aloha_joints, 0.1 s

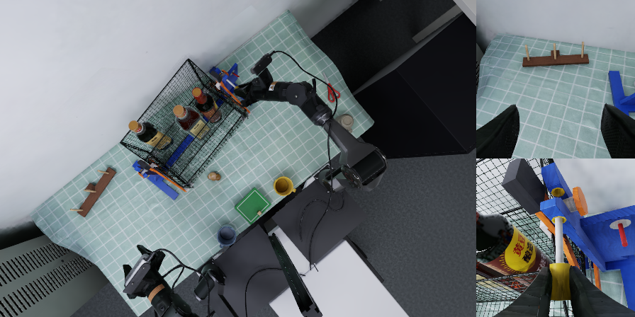R joints -4 93 -74 47 39 -31, 450 -207 232, 63 44 -64, 19 -88 -43, 14. L joints 12 43 -47 3 42 -3, 238 359 300, 79 25 -56, 27 -96 -5, 60. Camera 252 -44 1085, 3 -2 -100, -63 -78 0
[0.216, 0.743, -0.823, 0.045, 0.740, -0.052, 0.60, -0.063, 1.629, -1.290, 0.812, 0.680, -0.542, 0.14]

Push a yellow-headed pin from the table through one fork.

[0.216, 0.743, -0.823, 0.046, 0.740, -0.052, 0.60, -0.053, 1.648, -1.314, 0.795, 0.670, -0.524, 0.10]
